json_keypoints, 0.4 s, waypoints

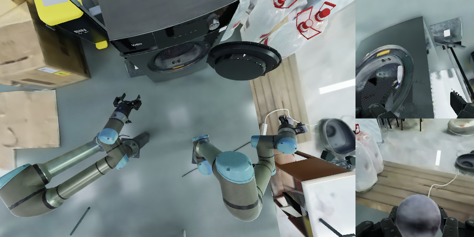R 342 -801 571, 38 -54 -75, -82 -57 0, 61. L 428 202 659, 73 -5 -68, 7 100 0, 87. Camera 367 -127 1426, -8 5 -100, 8 -100 -5
{"right": {"points": [297.1, -736.1, 660.6, 375.4, -778.5, 570.6, 308.9, -824.0, 570.4]}, "left": {"points": [340.1, 208.3, 741.1, 431.3, 255.9, 659.2, 424.1, 148.8, 659.4]}}

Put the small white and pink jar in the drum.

{"right": {"points": [360.1, -641.4, 652.9, 435.1, -684.2, 567.1, 407.2, -713.6, 567.0]}, "left": {"points": [315.9, 253.6, 765.0, 404.6, 300.2, 679.9, 395.9, 193.0, 680.1]}}
